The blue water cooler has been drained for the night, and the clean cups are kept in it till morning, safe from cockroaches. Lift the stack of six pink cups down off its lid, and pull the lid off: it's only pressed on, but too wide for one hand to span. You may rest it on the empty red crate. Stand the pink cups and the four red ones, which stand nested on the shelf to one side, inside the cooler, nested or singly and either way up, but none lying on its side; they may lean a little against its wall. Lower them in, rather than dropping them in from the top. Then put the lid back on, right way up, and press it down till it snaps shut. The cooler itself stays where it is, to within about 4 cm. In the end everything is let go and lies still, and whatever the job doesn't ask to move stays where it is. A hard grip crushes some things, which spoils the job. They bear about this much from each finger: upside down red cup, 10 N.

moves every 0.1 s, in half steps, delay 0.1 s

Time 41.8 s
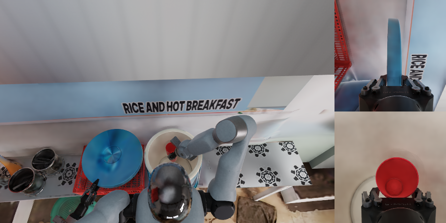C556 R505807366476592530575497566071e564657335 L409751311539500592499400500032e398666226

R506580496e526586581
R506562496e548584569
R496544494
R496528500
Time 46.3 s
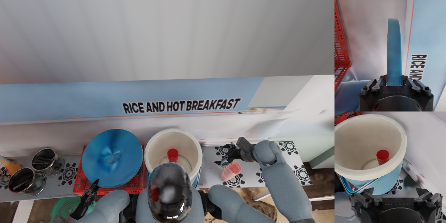C556 R570749341455583532558499582100e607677229 L409751311539500592499400500032e398666226

R612522468500512502500
R600532471502510504500
R586548472502510504500
R579560476502512504500
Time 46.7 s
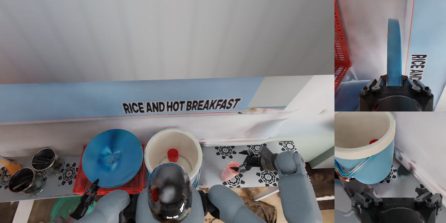C556 R591756335456582536563500578100e602678223 L409751311539500592499400500032e398666226

R565576477502510504500
R555588481502508504500e514508507
R541604482500508504500e521506513
R537616482500510502500
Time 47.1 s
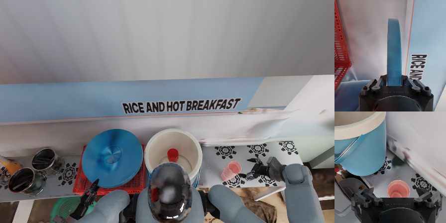C556 R604774331457581540568499574100e605681223 L409751311539500592499400500032e398666226

R529618481500508504500
R529614483500508504500
R525594487500508504500
R517574489500506504500e531508528
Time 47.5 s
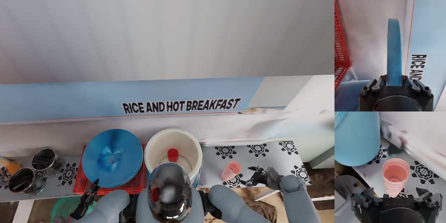C556 R610796328458580543572500570100e611685227 L409751311539500592499400500032e398666226

R508538494e517498521
R502514494
hold
hold
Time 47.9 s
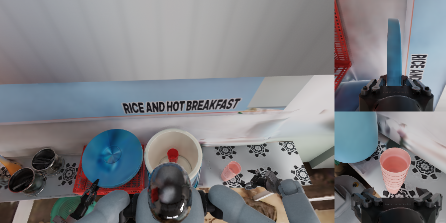C556 R611801327458580543573500569100e615686230 L409751311539500592499400500032e398666226

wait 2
R489524509
R481546519
R467558526
R462562532
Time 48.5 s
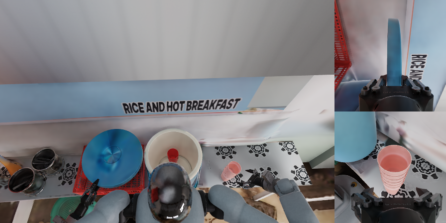C556 R609807330459580544573500569100e618688233 L409751311539500592499400500032e398666226

R458562534500498502494
R460562534500498502494e543526554
R469548526500500500493e534518548
R477536515
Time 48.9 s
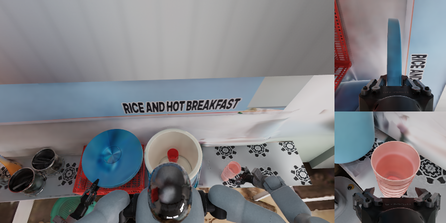C556 R603820338459580544573499569095e626694242 L409751311539500592499400500032e398666226

R488518505500500502486
R494506500500498502486
R502502498500500500486
R498500500500500500487
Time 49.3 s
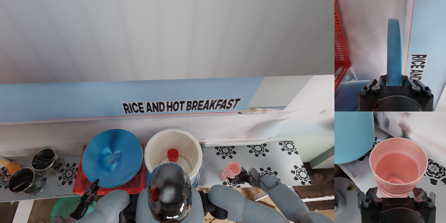C556 R601823339458580544573500569079e629696245 L409751311539500592499400500032e398666226

R498500500500500500491
R498500500500500500494
R498500500500500500494
R498500500500500500494
R498490500500500500504
R498480500
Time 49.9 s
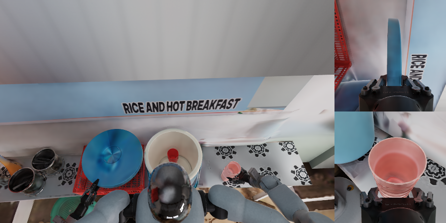C556 R600823338458580544573500569077e628695244 L409751311539500592499400500032e398666226

R502462502
R504450506
R504446506
R502446506
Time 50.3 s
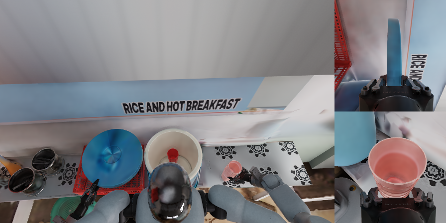C556 R600815338458580543573501569077e625692241 L409751311539500592499400500032e398666226

R504466506e486478493
R504486506e496486504
R502496502
R502496504
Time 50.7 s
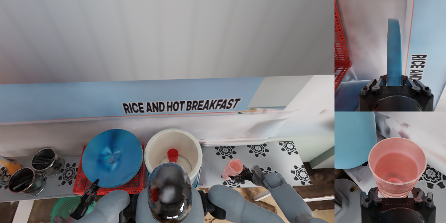C556 R600811338458580543572500569077e623690240 L409751311539500592499400500032e398666226

R504496504
R504496504
R504496504
R504498502
hold
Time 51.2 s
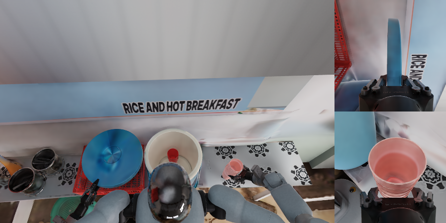C556 R600811339458580544573500569077e623689239 L409751311539500592499400500032e398666226

hold
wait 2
R496472502500496500500
R492446504500492500500
R489412509500488498500
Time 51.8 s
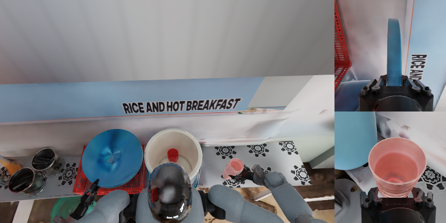C556 R600807338457580543571500570077e622688238 L409751311539500592499400500032e398666226

R485394511500486500500
R487384515502486498500e465460484
R489384513502486498500e466458490
R490386507500484498500
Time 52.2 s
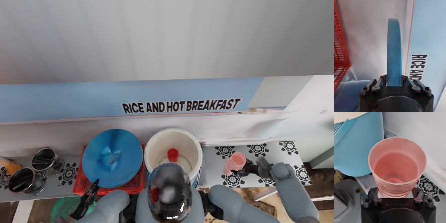C556 R596782340452579538563501578077e615682234 L409751311539500592499400500032e398666226

R491386512502486498500
R491384514502486496500
R491386512502486496500
R489388513502486498500e483466513
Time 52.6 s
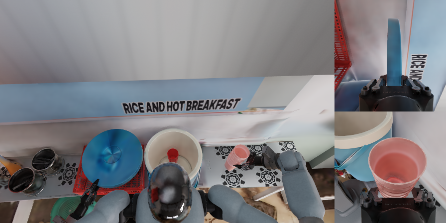C556 R593759342449580532554501584077e611677233 L409751311539500592499400500032e398666226

R485390511500486498500e483460521
R480402509500486498500
R469410510502486498500
R458422508500484498500
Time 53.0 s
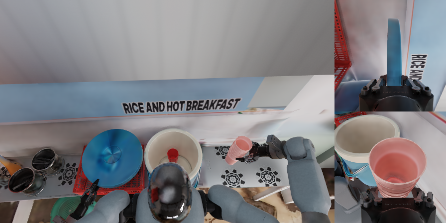C556 R587738343446580527545501589077e608671236 L409751311539500592499400500032e398666226

R448430505500484498500e481464521
R436444503500484500500e477464519
R432454500500484498500
R418468498500484500500
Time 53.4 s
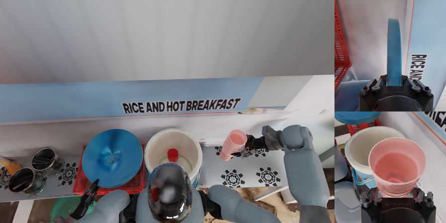C556 R575726344443580520534500594077e606666240 L409751311539500592499400500032e398666226

R408476495500484500500
R396490493498482498500
R390498492500482498500
R386504490500482500500
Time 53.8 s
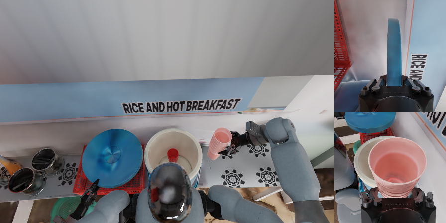C556 R554722343441580514522500597077e604662244 L409751311539500592499400500032e398666226

R384506490498482500500
R384508490498480498500
R386508488498480498500e507480558
R386506488498482498500e507480564
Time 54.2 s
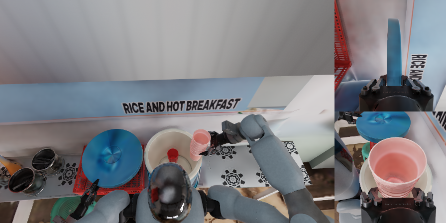C556 R530723342440580506510500599077e602656253 L409751311539500592499400500032e398666226

R382504488500480500500
R386506490500480500500
R388508490498482498500
R404520493500482498500e468466578
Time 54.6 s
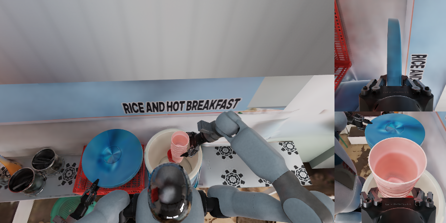C556 R505724340439580498497501600077e599650267 L409751311539500592499400500032e398666226

R416530494500480496500e474476583
R436546491498478498500
R452562493500476496500
R476584495498476494500
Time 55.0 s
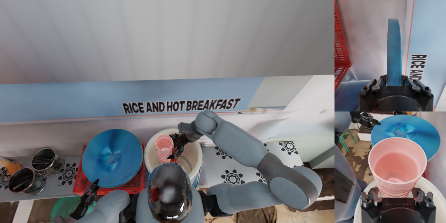C556 R491733339442581489481500598077e592645283 L409751311539500592499400500032e398666226

R488596493498476494500
R496602492496476494500e487510599
R499604490496474494500e484518605
R497602490496476496500
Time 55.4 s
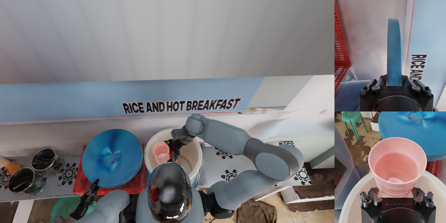C556 R490753338449584479463501593077e585645302 L409751311539500592499400500032e398666226

R498604492496476494500
R500604492496474494500
R500604496498476494500e476548609
R500600496498480496500e489558604
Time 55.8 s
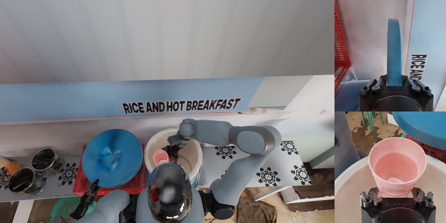C556 R491776337459586470446503584077e578651321 L409751311539500592499400500032e398666226

R494594492496484498500
R500588496498492498500
R504582498e509562567
R508580496e523572565
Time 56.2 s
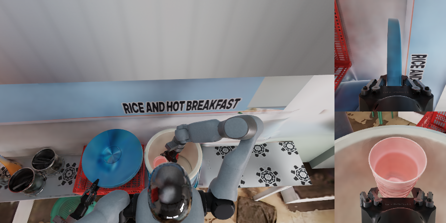C556 R491795337463587467440504580077e574662338 L409751311539500592499400500032e398666226

R500576494
R502576496
R506578496e507570548
R506560496e520566539
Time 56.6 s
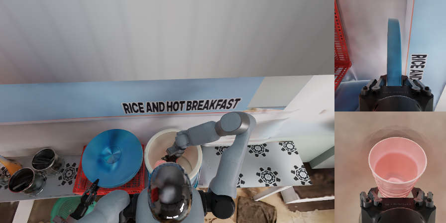C556 R492811336462586467440504580077e575673348 L409751311539500592499400500032e398666226

R500542498
R498526502
R502520500
R502510500e516520507
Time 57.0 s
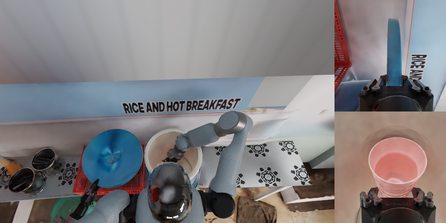C556 R491816336461586466441505580077e577681353 L409751311539500592499400500032e398666226

R504506502e516516503
R504504504
R506504504
R506506504
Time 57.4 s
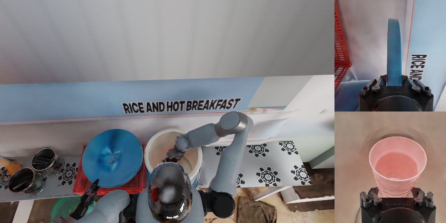C556 R491817335461585466440505580077e578683354 L409751311539500592499400500032e398666226

R506506504
R506504504
R506504504
R506506504500500498516
R506506504500500498516
R506504500500500498512
hold
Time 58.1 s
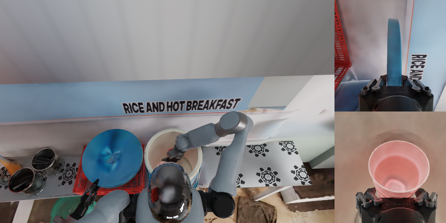C556 R491817336461586466440505580090e578683354 L409751311539500592499400500032e398666226

hold
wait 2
R506488504
R511474511
R511468515
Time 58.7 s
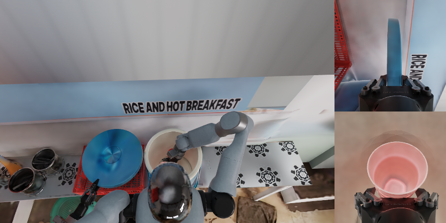C556 R493815337462586466440506580091e580682352 L409751311539500592499400500032e398666226

R511468515e533490482
R517458517e541486474
R519444523
R517434527502502502500
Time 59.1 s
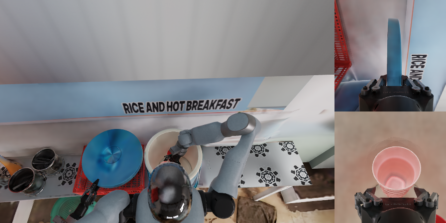C556 R497807340463586465440506580091e586678347 L409751311539500592499400500032e398666226

R517430527502504502500
R507410520504512502500
R497390514504520502500
R492378508506522502505e560466417
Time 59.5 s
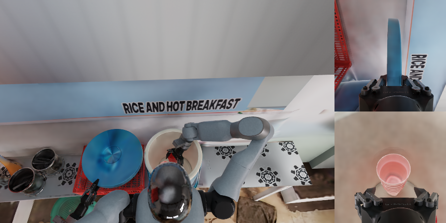C556 R500792343460586468446506584091e593671337 L409751311539500592499400500032e398666226

R490376507506524502505e560474417
R486374503506524504507
R490374505506524504500
R506386506506524502505
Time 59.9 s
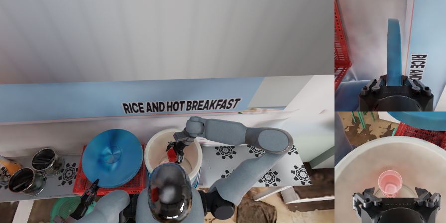C556 R498764344454586479464504593098e604664318 L409751311539500592499400500032e398666226

R520400509506524500500
R548426509504522498500
R573446512504522496500
R599470515502524496500
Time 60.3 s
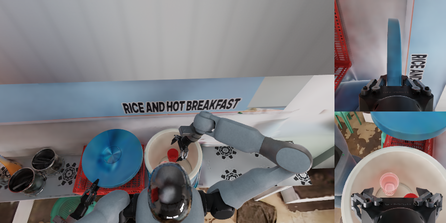C556 R508749346454588489481502598101e613663301 L409751311539500592499400500032e398666226

R611482514502522496500e549528402
R614488512500522496500e537526404
R614488512500522494500
R590488511500518498500
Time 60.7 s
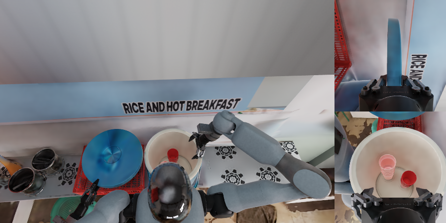C556 R530747348457590496494502600101e621668285 L409751311539500592499400500032e398666226

R567488512500514500500
R534494508500508500500e492490466
R508496504e485480479
R504500502
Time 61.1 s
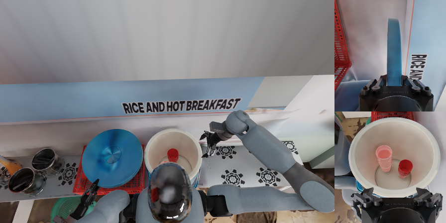C556 R541745349458591499502502600101e624672277 L409751311539500592499400500032e398666226

hold
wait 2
L523498511500510498490
L547496520500520498490
L567494530500528498490e499520480
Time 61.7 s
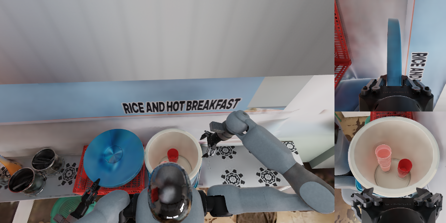C556 R541745349458591499502502600101e623671276 L413751313546500589499400500032e397667226

L572494534500532498490e495526476
L572486538504532498490
L576490536502532498490
L576492534500532498490
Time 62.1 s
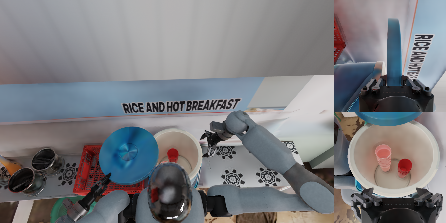C556 R541745349458591499502502600101e623671276 L428751321565499576498400501032e392672226

L576492534500532498490
L574492534502532498490
L572492534502532496490
L570498536500532496490e434530571
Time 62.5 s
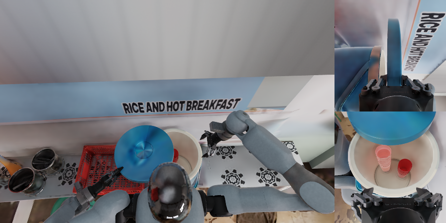C556 R541745349458591499502502600101e623671276 L443750328581498559497400502032e381678234

L568500536500532496490e431534585
L562508535500532498490
L556510539502532498490
L548512535502528498490e446562579
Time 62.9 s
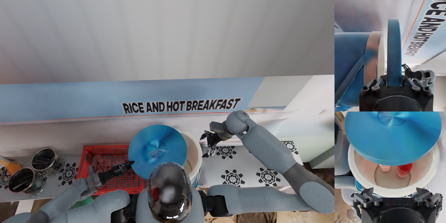C556 R541745349458591499502502600101e623671276 L456752336592497538495400503032e368688249

L538514532502522498490e458554578
L521526517500512498490
L506530508
L500526502
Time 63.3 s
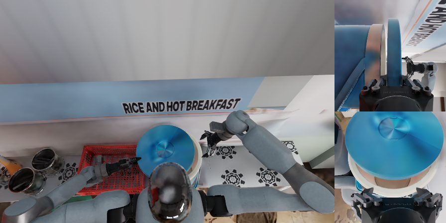C556 R541745349458591499502502600101e623671276 L462756340596495528494400502032e361697260

L500516500e497498520
L500508500e499492516
hold
hold
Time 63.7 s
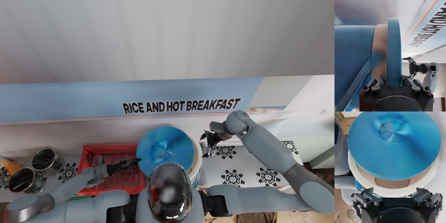C556 R541745349458591499502502600101e623671276 L462758340596495529494400503032e361698263

hold
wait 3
L500500500500500500524
L500500500500500500524
L500502500500500500519
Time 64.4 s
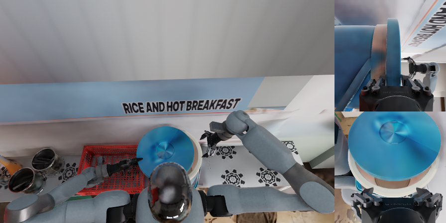C556 R541745349458591499502502600101e623671276 L462758340596495528494400502050e361698263

L500502500500500502506
hold
hold
hold
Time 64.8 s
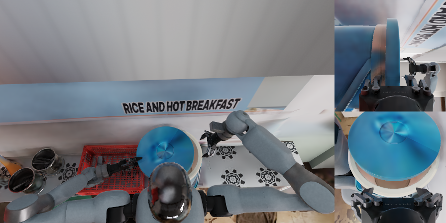C556 R541745349458591499502502600101e623671276 L462758340596495528494400502056e361697262

hold
L474502493
L451502485
L433510484
L429510482e511464511
L446508493507506510500e507474514
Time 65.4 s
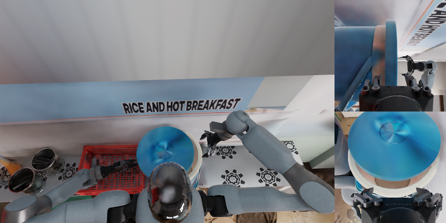C556 R541745349458591499502502600101e623671276 L450758336596494528493400502056e362694261

L466506504517516519500
L481498513527522521509
L491498520533524526509
L497496522533526526511e495506518
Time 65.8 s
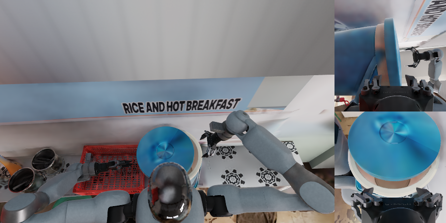C556 R541745349458591499502502600101e623671276 L446759337599507513509402485063e362693263

L497494522533526526507e497502526
L497498520533526526509
L497496522533526526506
L497494524533526526509e495508524
